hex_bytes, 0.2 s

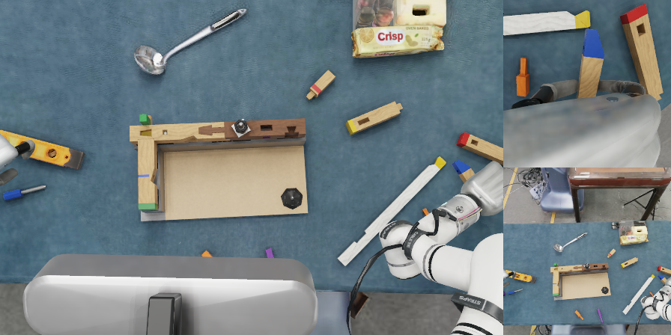R 456 1079 125, 8 99 7, 77 -11 63, 23, tips 4 99 116, -9 120 146, -17 78 93, -35 75 87, -51 83 81. L -408 922 149, 28 96 0, 65 -19 74, 25, tips -2 90 118, 19 115 149, 18 81 75, 34 84 73, 51 87 68. Camera 1136, 0 99 15, 100 0 0

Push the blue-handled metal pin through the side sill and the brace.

8EF70576C81F8216EAFFF800800800800800800800800800800800800800800800800800800800800800B3C800800800800800800800800800800800800800800800
